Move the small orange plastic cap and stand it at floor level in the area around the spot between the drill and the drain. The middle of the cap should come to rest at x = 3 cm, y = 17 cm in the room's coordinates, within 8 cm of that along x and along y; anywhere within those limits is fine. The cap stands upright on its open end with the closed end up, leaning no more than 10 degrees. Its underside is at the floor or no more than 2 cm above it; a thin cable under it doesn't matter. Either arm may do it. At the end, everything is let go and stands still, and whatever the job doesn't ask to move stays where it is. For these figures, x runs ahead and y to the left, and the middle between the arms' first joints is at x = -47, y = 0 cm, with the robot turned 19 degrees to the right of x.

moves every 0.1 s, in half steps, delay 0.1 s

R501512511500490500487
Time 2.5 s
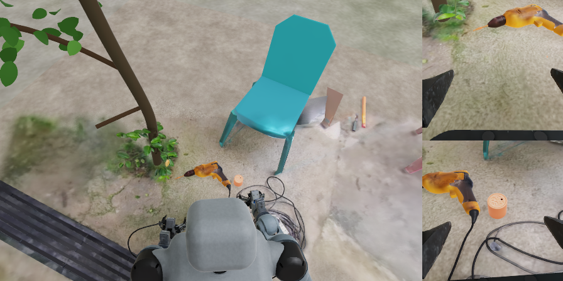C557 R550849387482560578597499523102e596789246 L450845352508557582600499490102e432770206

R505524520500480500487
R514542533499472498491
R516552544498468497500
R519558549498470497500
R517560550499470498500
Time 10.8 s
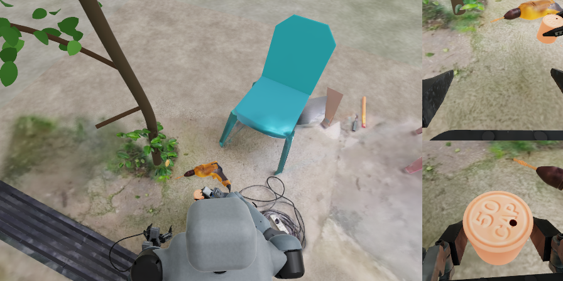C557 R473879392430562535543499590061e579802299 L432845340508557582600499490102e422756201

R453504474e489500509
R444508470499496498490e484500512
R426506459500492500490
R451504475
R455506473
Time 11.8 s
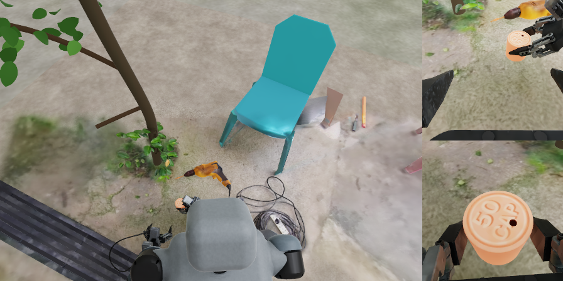C557 R447881380428562532540499592061e567804302 L432845340508557582600499490102e422756201

R430518462500494500490
R454514471e479496519
R471528482e484494525
R474538487
R473540481499496498490
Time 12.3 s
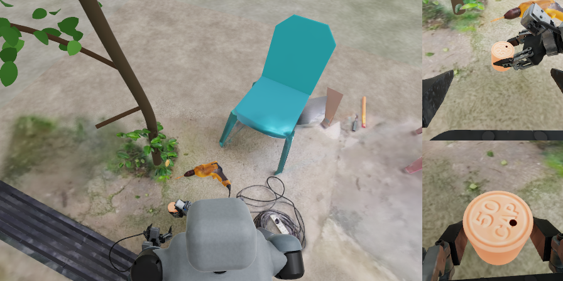C557 R436885375428562531538499592061e560803304 L432845340508557582600499490102e422756201

R478532485
R486522492
R492520493502496499490e493492525
R495520496e498492529
R502520499
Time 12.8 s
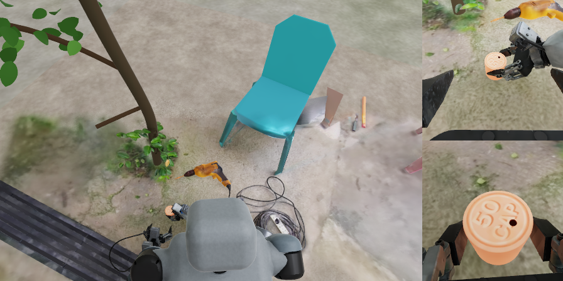C557 R431892372427562529537500593061e554803307 L432845340508557582600499490102e422756201

R501520497
R495516496
R495514496
R498514497e495494519
R496508498e498494517
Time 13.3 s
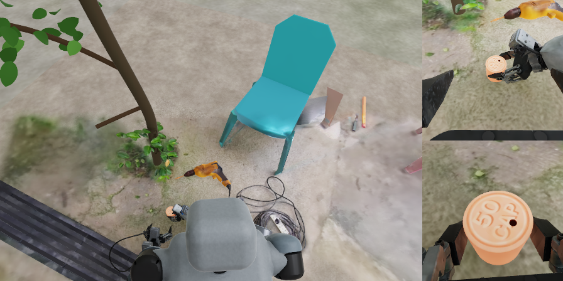C557 R432896372427562529537499593061e553802309 L432845340508557582600499490102e422756201

hold
hold
hold
hold
R499500498500498500540
R499498498500498500540
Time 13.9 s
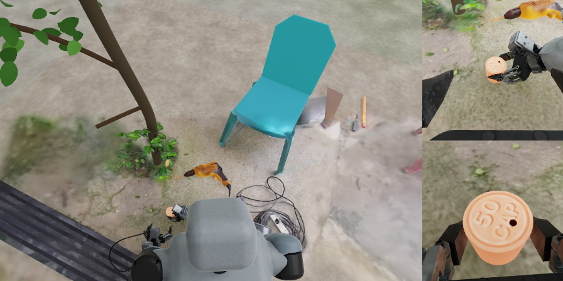C557 R432897372427562529536499593063e553801311 L432845340508557582600499490102e422756201

R499500498500500500536
R499500498500500500517
hold
hold
hold
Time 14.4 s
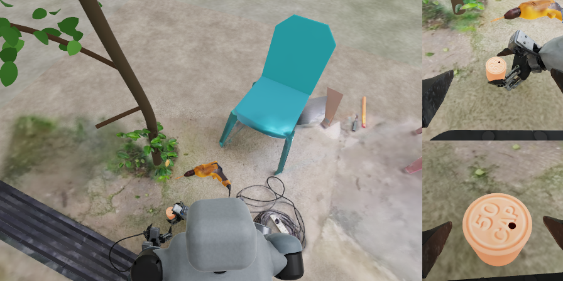C557 R431896372427562529536499593101e555801311 L432845340508557582600499490102e422756201

hold
R518480492
R538462485
R561436477
R569416472
R560416475
R545426479e582484490
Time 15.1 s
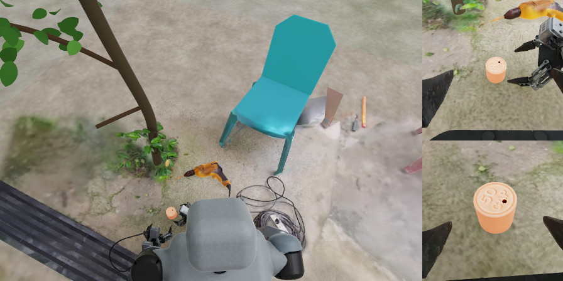C557 R445885366428563528535498594101e572801307 L432845340508557582600499490102e422756201

R524456489e546488499
R505484497
hold
hold
hold
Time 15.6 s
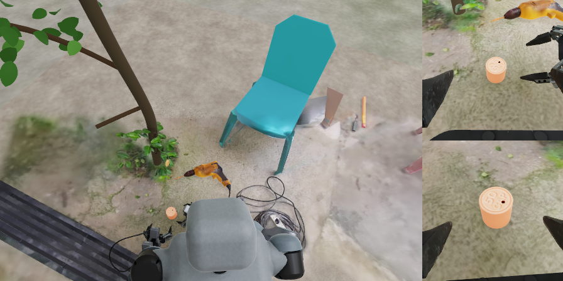C557 R450878364427562529536499593101e581800305 L432845340508557582600499490102e422756201

hold
hold
hold
hold
hold
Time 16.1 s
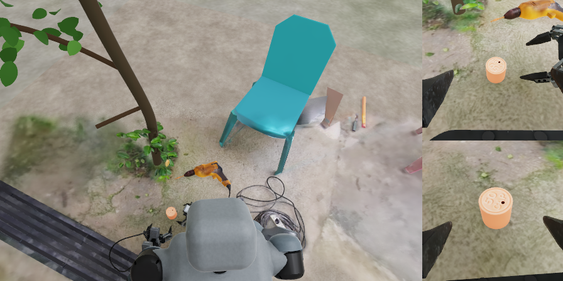C557 R450878364427562529535499593101e581800306 L432845340508557582600499490102e422756201

hold
hold
hold
hold
hold
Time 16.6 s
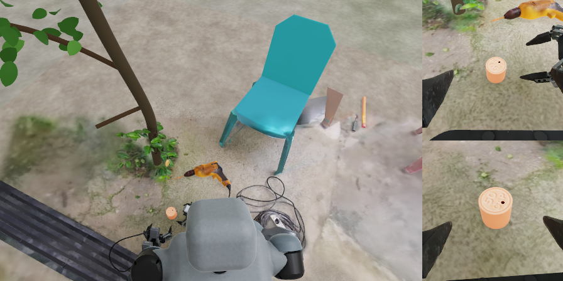C557 R450878365427562529536499593101e581800306 L432845340508557582600499490102e422756201

done
